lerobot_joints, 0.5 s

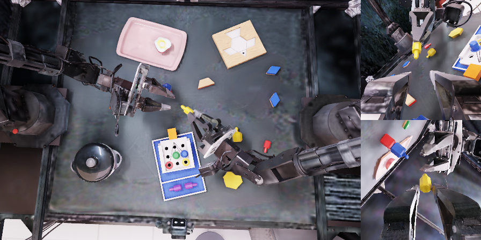R joints 27 15 38 -102 65 15, 1 -26 136, 62 75 -24, -36 54 76, 16. L joints 24 12 55 46 -62 22, 40 42 114, -28 -94 -20, -72 34 -61, 29. Camera -104 4 708, 15 1 -99, 4 -100 0
{"right_j1.pos": 26.7, "right_j2.pos": 14.6, "right_j3.pos": 38.2, "right_j4.pos": -101.6, "right_j5.pos": 65.1, "right_j6.pos": 15.0, "right_grip.pos": 24, "left_j1.pos": 24.1, "left_j2.pos": 12.1, "left_j3.pos": 54.9, "left_j4.pos": 45.8, "left_j5.pos": -61.7, "left_j6.pos": 21.7, "left_grip.pos": 42}

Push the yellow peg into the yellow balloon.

{"right_j1.pos": 31.0, "right_j2.pos": 14.3, "right_j3.pos": 19.8, "right_j4.pos": -71.3, "right_j5.pos": 68.2, "right_j6.pos": -5.7, "right_grip.pos": 2, "left_j1.pos": 26.8, "left_j2.pos": 10.4, "left_j3.pos": 57.4, "left_j4.pos": 47.9, "left_j5.pos": -62.7, "left_j6.pos": 21.1, "left_grip.pos": 43}
